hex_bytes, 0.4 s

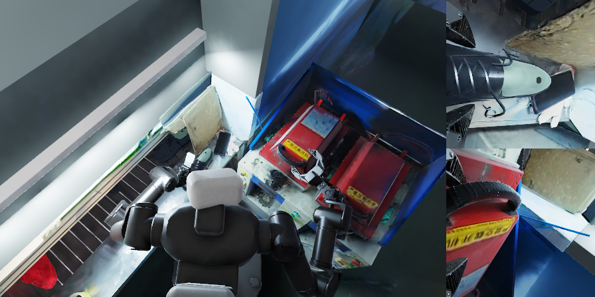R 362 1088 530, -33 32 89, 65 -61 46, 92. L -146 1374 590, 31 76 57, 88 0 -48, 83. Camera 1351, 0 89 46, 100 0 0

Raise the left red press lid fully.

8628A27D580E7AE8480008008008008008008008BC
